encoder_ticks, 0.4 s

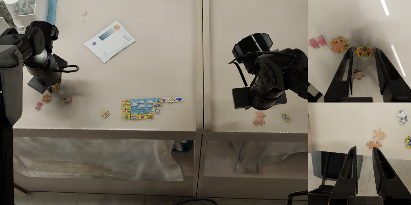R joints 26 138 -97 42 -3 16, 404 -148 72, 20 3 -98, 14 -99 0, 18. L joints 2 154 -113 46 9 -59, 473 370 23, 9 17 -98, 88 -48 -1, 27. Camera 18 -7 862, 44 11 -89, 7 -99 -8
2341,3618,945,2521,2014,2234,18,2068,3801,762,2568,2152,1375,27

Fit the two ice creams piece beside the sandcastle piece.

2341,3618,945,2521,2014,2234,18,2009,3783,766,2573,2145,1409,22
